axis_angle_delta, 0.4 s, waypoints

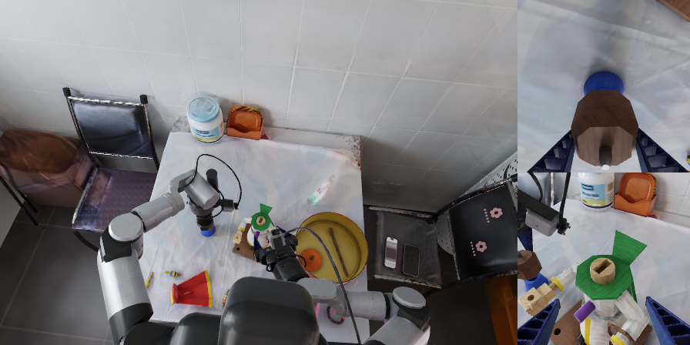R 393 -13 206, 80 45 -39, 49 -87 0, 83. L 449 223 93, 0 0 -100, -97 -26 0, 54. Camera 28 0 1264, 49 3 -87, 11 -99 2

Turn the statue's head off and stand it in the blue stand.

right position: 0.0 0.0 0.0; rotation: 0.89 -0.36 0.28 0.1; gripper: 8.4
left position: 0.0 0.1 -1.1; rotation: 0.43 -0.49 0.76 0.2; gripper: 1.3
